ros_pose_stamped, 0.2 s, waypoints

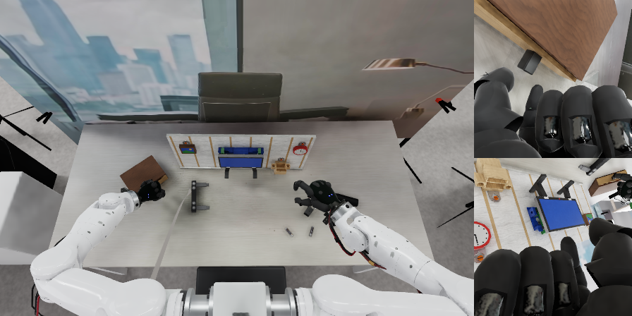R 358 -206 279, 5 85 -52, -99 -2 -14, 23, tips -18 -132 192, -8 -160 191, -19 -118 105, -9 -115 98, 5 -116 88. L 465 373 46, 28 20 -94, 59 -80 0, 27, tips -19 137 200, -13 167 192, -13 122 113, 1 121 103, 13 122 91. Camera 22 -5 1233, 45 1 -89, -2 -100 -2
right_pose: {position: {x: 0.3583, y: -0.2058, z: 0.2792}, orientation: {x: -0.647, y: 0.583, z: 0.305, w: 0.385}}
right_gripper: {position: 0.0229}
right_thumb: {thumb_x: -0.0176, thumb_y: -0.1317, thumb_z: 0.1917}
right_index: {index_x: -0.0078, index_y: -0.1599, index_z: 0.1910}
right_middle: {middle_x: -0.0191, middle_y: -0.1175, middle_z: 0.1046}
right_ring: {ring_x: -0.0085, ring_y: -0.1154, ring_z: 0.0984}
right_little: {little_x: 0.0047, little_y: -0.1162, little_z: 0.0880}
left_pose: {position: {x: 0.4653, y: 0.3725, z: 0.0459}, orientation: {x: -0.935, y: -0.309, z: -0.165, w: 0.053}}
left_gripper: {position: 0.0270}
left_thumb: {thumb_x: -0.0194, thumb_y: 0.1375, thumb_z: 0.1997}
left_index: {index_x: -0.0133, index_y: 0.1669, index_z: 0.1924}
left_middle: {middle_x: -0.0129, middle_y: 0.1218, middle_z: 0.1133}
left_ring: {ring_x: 0.0013, ring_y: 0.1210, ring_z: 0.1028}
left_little: {little_x: 0.0133, little_y: 0.1220, little_z: 0.0905}

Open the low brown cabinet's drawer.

right_pose: {position: {x: 0.3584, y: -0.2058, z: 0.2792}, orientation: {x: -0.647, y: 0.583, z: 0.305, w: 0.385}}
right_gripper: {position: 0.0249}
right_thumb: {thumb_x: -0.0173, thumb_y: -0.1318, thumb_z: 0.1917}
right_index: {index_x: -0.0076, index_y: -0.1596, index_z: 0.1908}
left_pose: {position: {x: 0.4711, y: 0.3739, z: 0.0379}, orientation: {x: -0.936, y: -0.308, z: -0.165, w: 0.053}}
left_gripper: {position: 0.0291}
left_thumb: {thumb_x: -0.0193, thumb_y: 0.1375, thumb_z: 0.1996}
left_index: {index_x: -0.0133, index_y: 0.1668, index_z: 0.1924}
left_ring: {ring_x: 0.0012, ring_y: 0.1210, ring_z: 0.1026}
left_little: {little_x: 0.0132, little_y: 0.1220, little_z: 0.0904}
